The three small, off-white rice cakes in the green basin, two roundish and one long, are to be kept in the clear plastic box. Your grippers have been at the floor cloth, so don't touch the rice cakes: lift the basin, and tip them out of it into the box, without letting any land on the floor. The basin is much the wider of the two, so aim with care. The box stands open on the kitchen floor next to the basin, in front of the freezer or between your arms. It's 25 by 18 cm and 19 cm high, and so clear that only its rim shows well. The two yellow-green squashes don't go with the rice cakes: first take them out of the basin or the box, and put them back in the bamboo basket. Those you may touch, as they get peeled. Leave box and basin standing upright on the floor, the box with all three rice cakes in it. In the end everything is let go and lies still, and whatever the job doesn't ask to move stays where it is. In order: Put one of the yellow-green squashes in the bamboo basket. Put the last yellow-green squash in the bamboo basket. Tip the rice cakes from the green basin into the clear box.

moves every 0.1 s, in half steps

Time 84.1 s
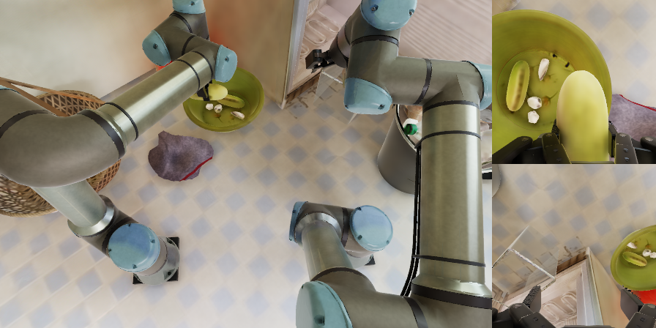C562 R552644394497588548400501493088 L462693418504600494488495401048

L322442456506438497490
L281432429507420495490
L259432394509406494490
L255438356511398492490
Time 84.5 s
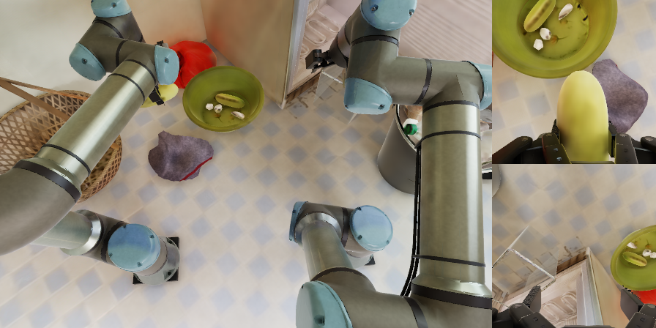C562 R552644394497588548400501493088 L423681403508600503538499408048

L268452324513392492490
L294468299513388492490
L329486287513388492490
L367504287513392492490
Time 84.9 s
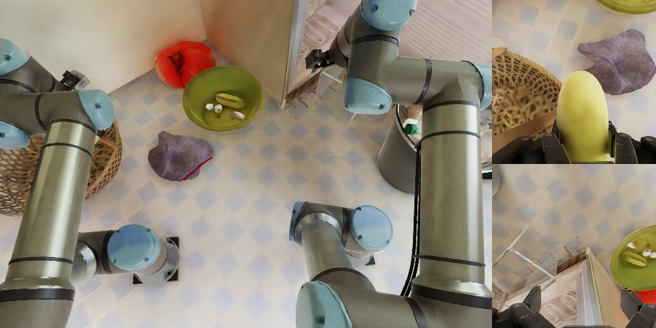C562 R552644394497588548400501493088 L386676367506598517589502455048

L406518299513400492490
L438526322511412492490
L462530354509426494490
L478528392508444497490
